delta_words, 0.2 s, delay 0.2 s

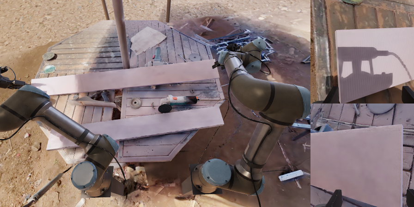R 440 877 845, -46 85 26, 88 39 26, 87. L -903 934 716, 44 83 34, 90 -43 -11, 87. Camera 1030, 0 85 53, 100 0 0

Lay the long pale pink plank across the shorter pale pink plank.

R left 6 down 45 away 33 ccw 1 L right 2 down 48 away 33 tipaway 0
